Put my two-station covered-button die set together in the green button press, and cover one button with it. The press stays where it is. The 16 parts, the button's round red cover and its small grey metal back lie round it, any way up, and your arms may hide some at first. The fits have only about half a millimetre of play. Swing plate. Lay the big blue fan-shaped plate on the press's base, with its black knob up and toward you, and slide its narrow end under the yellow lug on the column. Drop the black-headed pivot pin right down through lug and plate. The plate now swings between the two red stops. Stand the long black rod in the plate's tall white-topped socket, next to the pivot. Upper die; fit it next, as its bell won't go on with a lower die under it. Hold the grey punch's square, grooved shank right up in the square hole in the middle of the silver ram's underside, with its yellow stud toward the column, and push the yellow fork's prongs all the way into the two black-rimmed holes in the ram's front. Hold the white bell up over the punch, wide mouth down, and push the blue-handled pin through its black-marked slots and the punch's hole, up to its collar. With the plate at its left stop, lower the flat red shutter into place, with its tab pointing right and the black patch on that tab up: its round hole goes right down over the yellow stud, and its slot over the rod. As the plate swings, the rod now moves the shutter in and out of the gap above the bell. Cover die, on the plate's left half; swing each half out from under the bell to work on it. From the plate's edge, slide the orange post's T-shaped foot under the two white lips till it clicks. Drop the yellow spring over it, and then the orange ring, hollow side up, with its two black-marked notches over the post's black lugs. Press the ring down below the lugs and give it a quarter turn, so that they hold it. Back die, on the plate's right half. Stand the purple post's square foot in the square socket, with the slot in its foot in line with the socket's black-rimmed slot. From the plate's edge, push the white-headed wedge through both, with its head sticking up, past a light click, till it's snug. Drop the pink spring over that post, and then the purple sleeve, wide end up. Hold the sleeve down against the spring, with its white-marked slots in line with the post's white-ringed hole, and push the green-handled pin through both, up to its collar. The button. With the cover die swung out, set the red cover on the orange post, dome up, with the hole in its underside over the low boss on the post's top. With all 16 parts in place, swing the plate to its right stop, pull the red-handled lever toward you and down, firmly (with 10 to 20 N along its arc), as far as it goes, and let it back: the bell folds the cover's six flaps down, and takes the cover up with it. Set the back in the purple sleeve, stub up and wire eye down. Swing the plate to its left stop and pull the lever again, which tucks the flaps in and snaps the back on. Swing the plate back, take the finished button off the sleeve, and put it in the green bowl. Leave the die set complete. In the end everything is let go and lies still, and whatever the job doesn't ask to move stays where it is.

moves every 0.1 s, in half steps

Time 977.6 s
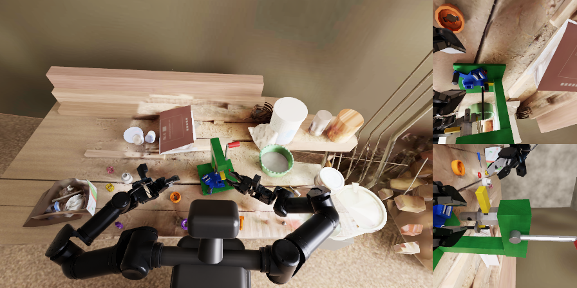C556 R526780386413504550550500587034e620724323 L457781378557562554564425517061e382733278

L448506510495502515500
L449508512495502515500e493480511
L438510512494502519500e491474516
L424508519496502523500
L451504511497502514500
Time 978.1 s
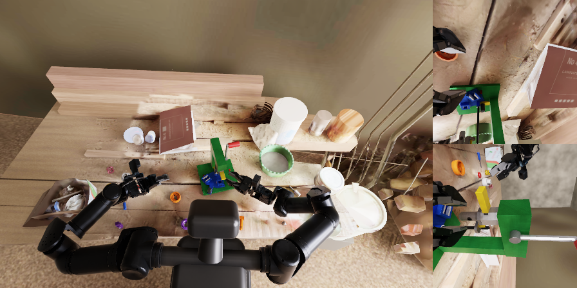C556 R526780386413504550550500587034e620724323 L443783380548573549575437519061e379725282

L449506512495502515500
L438510510492504518500
L423510517493502522500
L451506511497500514500
L451506511495502517500
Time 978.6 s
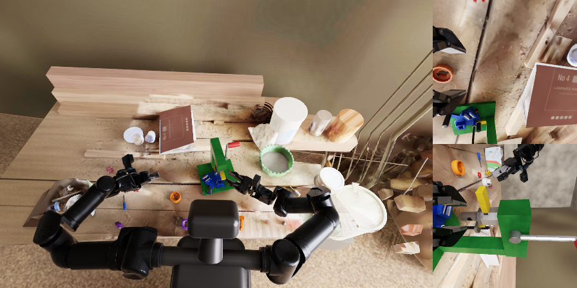C556 R526780386413504550550500587034e620724323 L429785382538581544584449521061e378718287

L438510510492504520500
L425506521493502522500
L453502517497500514500
L455502516498502511500
L439508514493504517500
